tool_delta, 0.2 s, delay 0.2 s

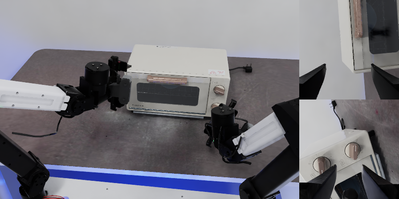R 229 628 782, 13 25 96, -41 90 -18, 39. L -72 512 826, 47 19 86, -9 98 -17, 70. Camera 734, 0 59 81, 100 0 0

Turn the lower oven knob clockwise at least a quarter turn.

done
